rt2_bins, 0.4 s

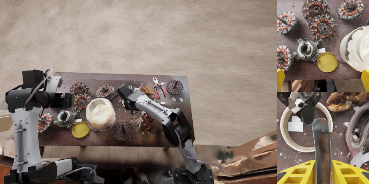R 377 20 73, 38 1 -93, -5 -100 -3, 17. L 270 349 318, 46 0 -89, -1 -100 -1, 94. Camera -82 -17 987, 52 1 -85, 3 -100 1

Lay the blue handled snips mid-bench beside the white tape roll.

0 128 128 128 126 129 129 255 128 128 128 128 128 128 0
